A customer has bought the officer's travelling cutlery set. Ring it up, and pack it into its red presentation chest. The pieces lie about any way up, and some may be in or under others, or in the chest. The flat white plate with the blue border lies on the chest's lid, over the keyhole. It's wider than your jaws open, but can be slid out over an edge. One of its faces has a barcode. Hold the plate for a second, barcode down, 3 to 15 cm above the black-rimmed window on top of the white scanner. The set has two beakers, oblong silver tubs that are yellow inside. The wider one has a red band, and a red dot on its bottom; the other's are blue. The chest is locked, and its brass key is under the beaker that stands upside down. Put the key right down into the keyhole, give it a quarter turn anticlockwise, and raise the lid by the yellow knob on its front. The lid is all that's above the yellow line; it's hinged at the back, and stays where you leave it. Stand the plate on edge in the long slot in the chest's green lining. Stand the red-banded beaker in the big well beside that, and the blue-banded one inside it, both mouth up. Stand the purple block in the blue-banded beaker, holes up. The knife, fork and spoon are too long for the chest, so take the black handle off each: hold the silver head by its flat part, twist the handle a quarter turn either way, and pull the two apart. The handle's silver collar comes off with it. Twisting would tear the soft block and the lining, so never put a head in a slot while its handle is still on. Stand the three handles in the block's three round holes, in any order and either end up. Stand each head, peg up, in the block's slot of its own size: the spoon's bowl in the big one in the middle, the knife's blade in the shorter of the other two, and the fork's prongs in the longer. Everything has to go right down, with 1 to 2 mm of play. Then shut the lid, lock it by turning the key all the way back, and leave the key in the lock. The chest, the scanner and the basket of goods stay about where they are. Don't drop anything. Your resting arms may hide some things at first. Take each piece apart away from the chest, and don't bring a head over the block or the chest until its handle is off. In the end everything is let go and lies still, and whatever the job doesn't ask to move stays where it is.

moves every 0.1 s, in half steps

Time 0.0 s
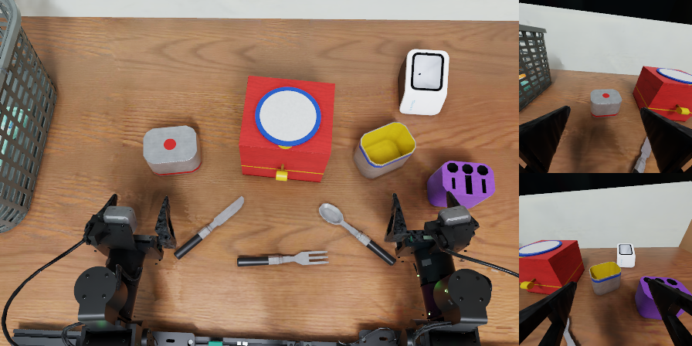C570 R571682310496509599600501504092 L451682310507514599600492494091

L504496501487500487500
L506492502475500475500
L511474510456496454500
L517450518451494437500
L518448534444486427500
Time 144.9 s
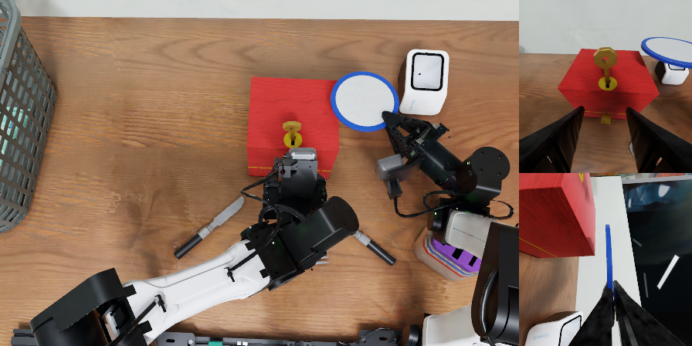C570 R561677347436501577501400502005 L517685324501546589600500498054

R626508589504552499496 L483626469463508504495
R624516609505550497496 L489586484473504504500
R624518613507550498496 L493556496484500503500
R619512610509548497496 L489538501491498503500
R614510601508546496496 L485534501492496506500
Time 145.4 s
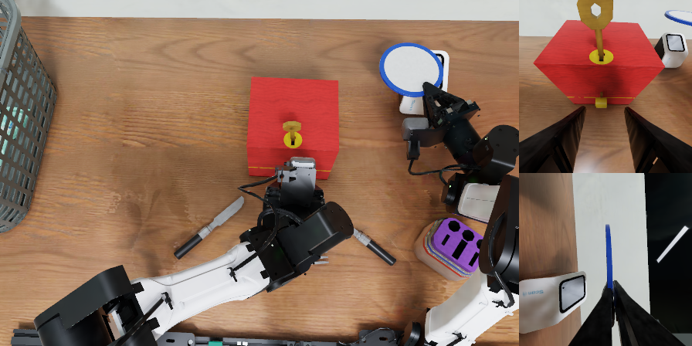C570 R584684367462502593502400503005 L519692321507555584600498493051

R595504582508538496496 L484534503492494506500
R577498566508530496496 L482534503494494506500
R550496540506520496496 L484532505494494504500
R528494522505512497496 L484530505494494506500
R517490512506506496496 L484530505494494506500
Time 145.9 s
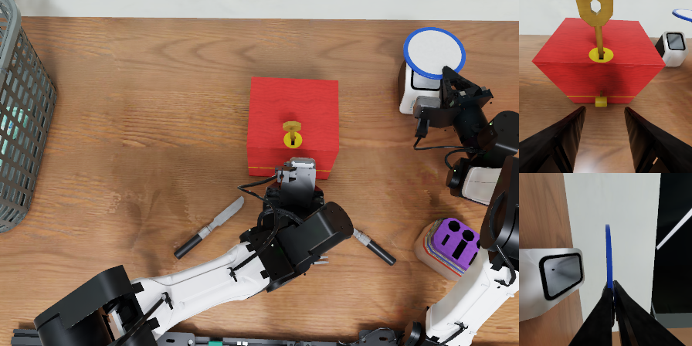C570 R594687376476501597502400502005 L519693321507555583600498493051

R513488511506504496496 L484530505496494505500
R511486510506504496496 L484530505496494505500
R509486511506504496496 L484530505496494507500
R509486511506504496496 L484530505496494507500
R509486511506502496496 L484530505496494507500
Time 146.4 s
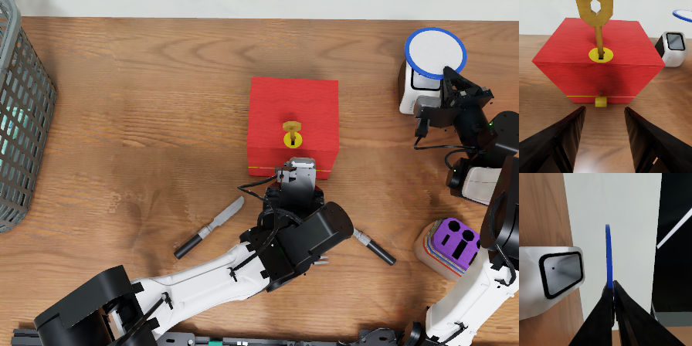C570 R595687376477501597502400502005 L519692321507555583600498493051

R507486511506502496496 L484530505496494507500
R507486511506502496496 L484530505496494507500
R508488509506502496496 L484530505496494507500
R508488509506502496496 L484526503496496505500
R507488511506502496496 L487516502
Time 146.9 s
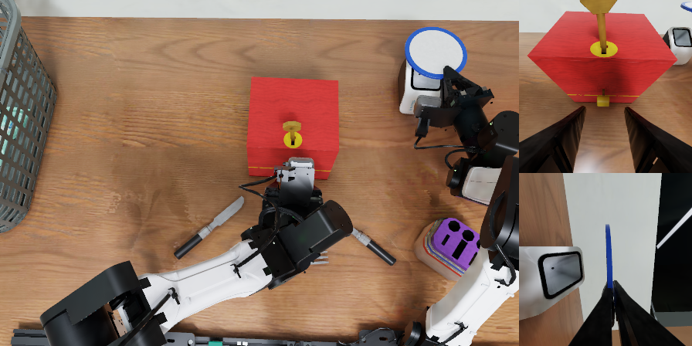C570 R595687376477501597502400502005 L518695321505556582600499494051

R508488509506502496496 L490512499
R508488509506502496496 L492512497
R508488509506502496496 L492512497
R508488509506502496496 L492512497
R508488509506502496496 L492512497
R506488508 L492512497
R504490506 L492510497
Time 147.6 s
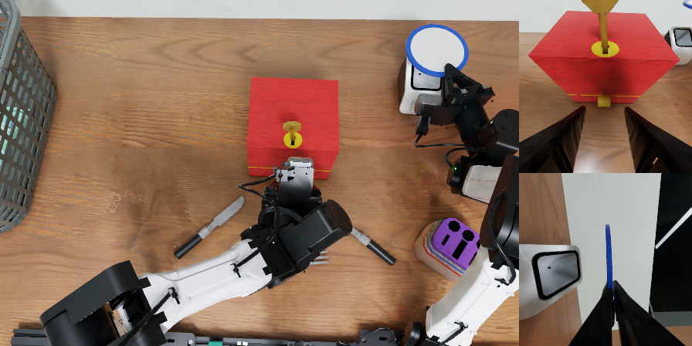C570 R595686377477500597501400500005 L518695322505557582600499495051

R503494503 L492510497
R501496503 L494506498
R501496503 L496506499
R502496501 L496504499
R502496501 L496504499
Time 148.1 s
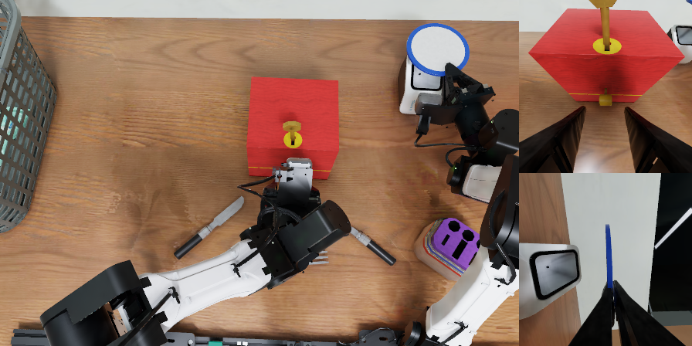C570 R596686377478500597500400500005 L517696321504557582600500495051

R502496501 L498504499
L498504499
hold
L499514508
L501524515
L499532521
L499534521499502504500
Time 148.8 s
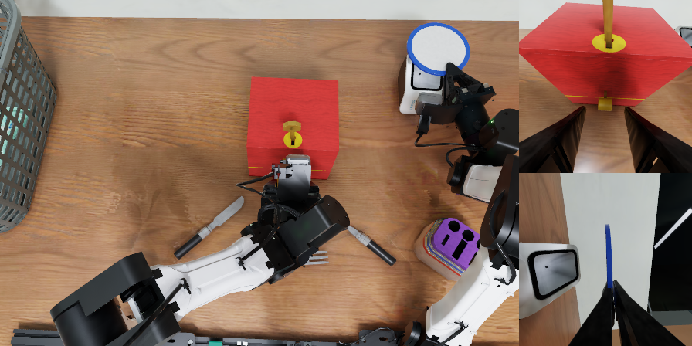C570 R596685377478499598500400499005 L517699325504556583600497497051

L502530520
L501526515498504506500
L501522511498506506500
L501518511498506506500
L501516509498506506500
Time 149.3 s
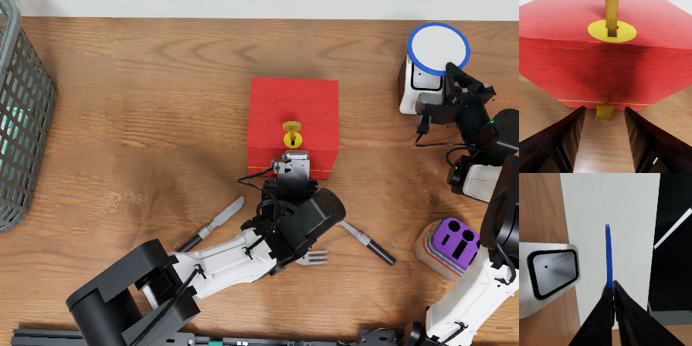C570 R596685377478499598500400499005 L517703328504556583600497497051

L501518509498504506500
L501516509498504506500
L503510505499504504500
L505500504
L506496502
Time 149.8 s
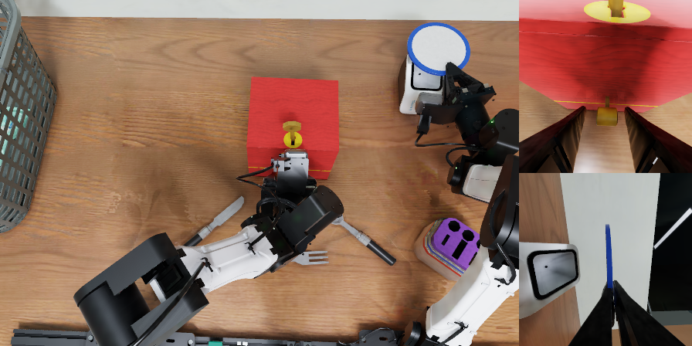C570 R596685377478499598500400499005 L517705330503557582600498497051

L506496502
L506496502
L506496502
L504496501
L504496501
L504496501
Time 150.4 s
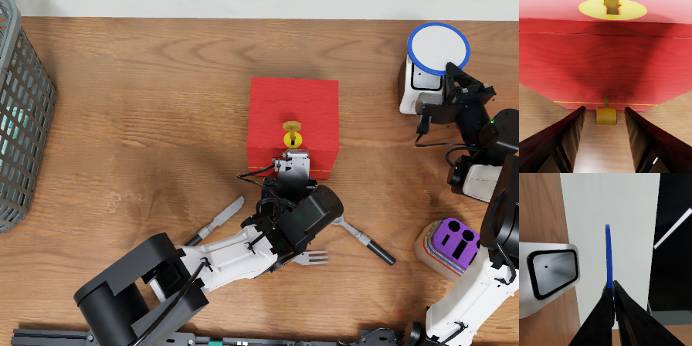C570 R596685377478499598500400499005 L517705330504557582600499496051

L504496501
L504496501
L504496501
L504496501
L504496501
L504496501
L504496501
L504496501
L504496501
L504496501
L502496501
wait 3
L502498501502500501495
L502498501502500501495
L500498500500500500491
L500498500500500500491
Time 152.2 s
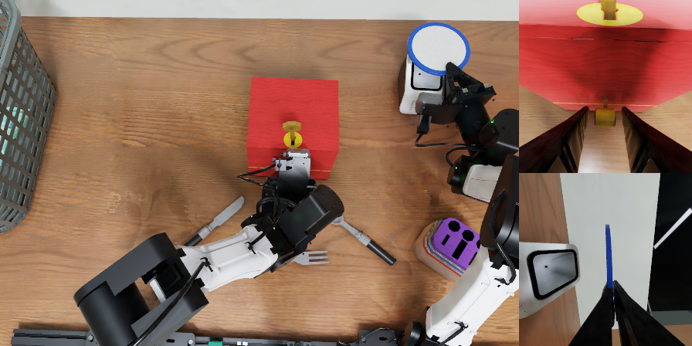C570 R596685377478499598500400499005 L518705330504557582600499496041

L500498500500500500491
L500498500500500500491
L500500500500500500491
L500500500500500500491
L500498500500500500491
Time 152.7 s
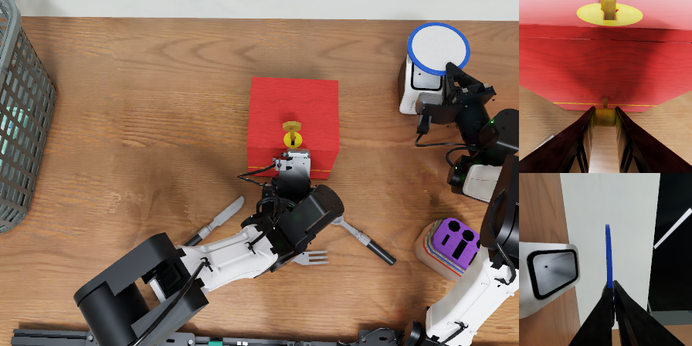C570 R596685377478499598500400499005 L518705330504557582600499496024

L500500500500500500491
L500500500500500500491
L500500500502500501491
L500500500502500501495
L498500499500500500495
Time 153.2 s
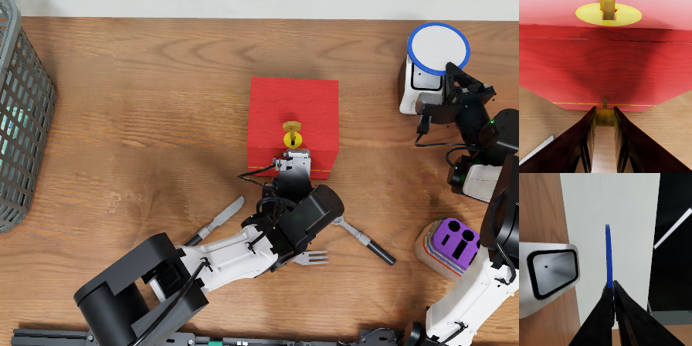C570 R596685377478499598500400499005 L518705330504557582600499495022

L509462509505500497495
L520424517511500493506
L518406521513500492500
L515390524516500489500
L512376527516500489500
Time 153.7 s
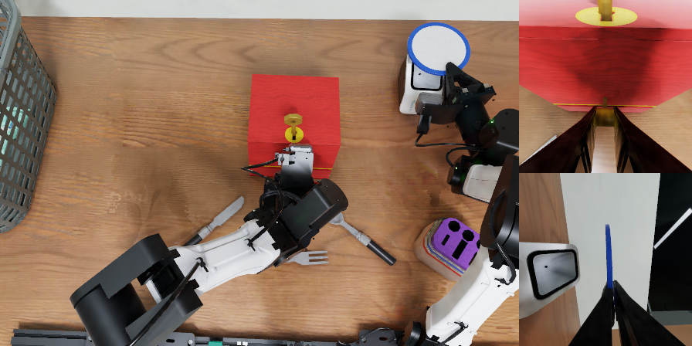C570 R596685377478499598500400499005 L518701331503558581600500495022

L513368530516502489500
L513364532518502489500
L510366533518502489500
L510376539516502491500
L509382543516502491500
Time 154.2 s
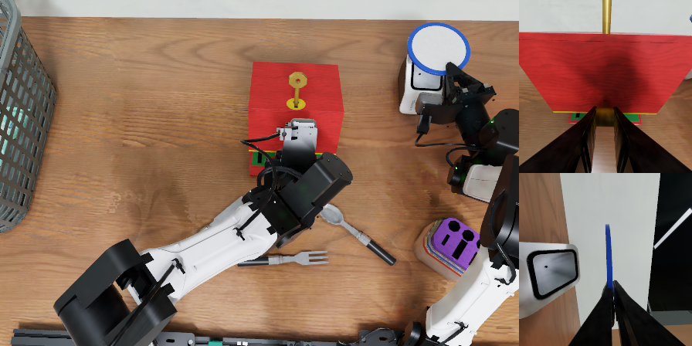C570 R596685377478499598500400499005 L519688337503557582600500496022

L511380550516502491500
L509380556516502491500
L509384562518502491500
L509390566518500491500
L510402571515500492500
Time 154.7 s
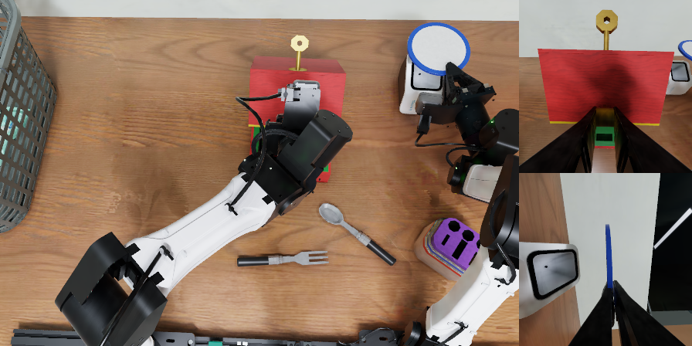C570 R596685377478499598500400499005 L519675348505555583600500494022

L510406577516500491500
L509418581518500491500
L509428581518500491500
L509440581518500491500
L508450583516500491500
